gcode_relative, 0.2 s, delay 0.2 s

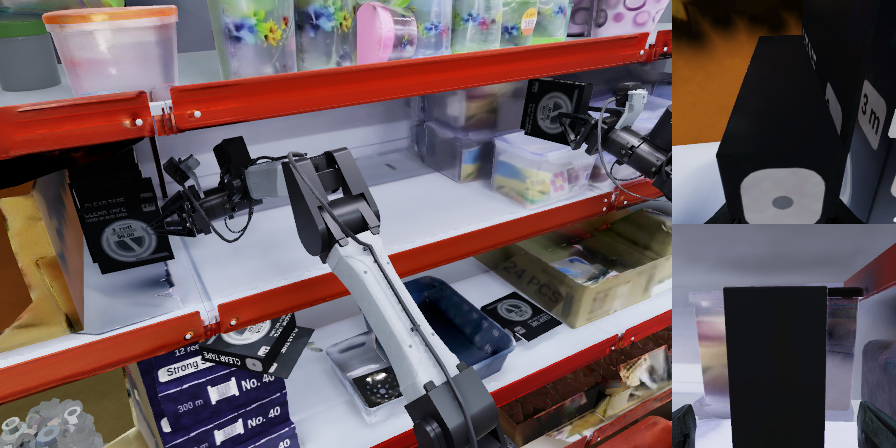R 393 -268 503, 94 11 32, 12 -99 0, 80. L 555 553 391, 7 99 -15, 100 -7 -5, 28. Camera -257 573 758, 81 -37 -45, -43 -90 -4

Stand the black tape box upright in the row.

T1 G91 G1 X0.0 Y-0.5 Z-0.4 A0.0 B0.0 C-0.2 S79.6
T2 G91 G1 X0.2 Y-0.1 Z1.0 A0.0 B0.2 C-0.1 S21.2
